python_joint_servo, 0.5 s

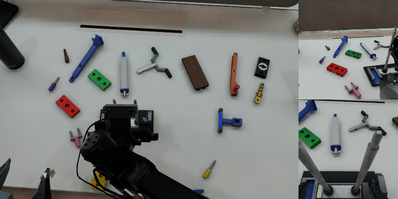R joints 56 122 88 -9 47 33, 398 72 114, 87 1 -50, 2 -100 1, 70. L joints -2 0 1 -2 7 -1, 244 274 169, 98 -17 -6, -16 -99 2, 89. Camera 149 0 765, 42 2 -91, 5 -100 0
right.servo_j([0.982, 2.132, 1.533, -0.152, 0.814, 0.573])
right.gripper.move(0.070)
left.servo_j([-0.038, 0.003, 0.011, -0.035, 0.124, -0.011])
left.gripper.move(0.089)

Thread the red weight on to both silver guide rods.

right.servo_j([1.006, 2.092, 1.512, -0.185, 0.838, 0.606])
